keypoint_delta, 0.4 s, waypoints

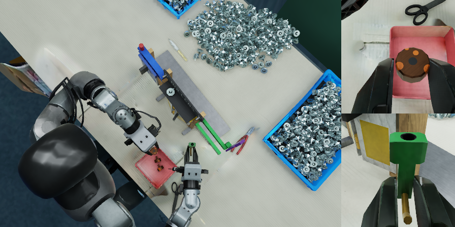R 68 918 32, 4 26 97, 100 2 -4, 11. L -55 865 27, 50 64 -58, -73 -4 -68, 23. Camera 1013, 0 99 16, 100 0 0

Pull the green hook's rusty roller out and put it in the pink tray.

R508497496514499501493498501 L512537458489535539456532505
